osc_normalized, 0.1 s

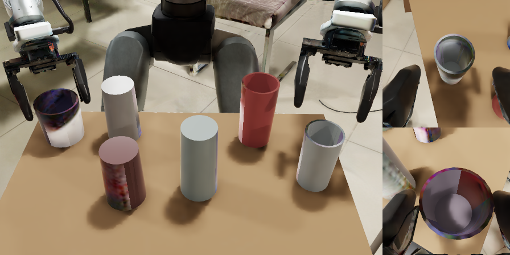R 291 -230 -15, 72 27 -64, 34 -94 0, 74. L 386 161 38, 70 -31 -64, -39 -92 1, 73. Camera 806 -57 374, -75 5 -66, 8 100 -1

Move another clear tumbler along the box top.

[-0.033, -0.014, 0.065, -0.004, 0.002, 0.000, -0.98, 0.043, -0.018, -0.047, 0.000, 0.000, 0.000, -1.00]
